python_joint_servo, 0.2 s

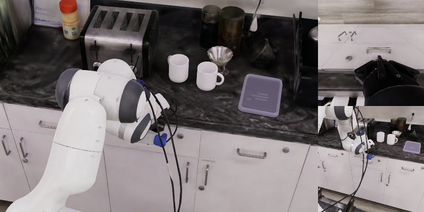R joints -5 45 4 -113 11 182 -17, 688 -26 -86, 40 2 -91, -4 100 1, 0. Camera -483 -349 1178, 71 17 -68, 24 -97 0
arm.servo_j([-0.087, 0.794, 0.071, -1.973, 0.192, 3.184, -0.300])
arm.gripper.move(0.000)

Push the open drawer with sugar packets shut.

arm.servo_j([-0.089, 0.807, 0.073, -1.943, 0.189, 3.188, -0.308])
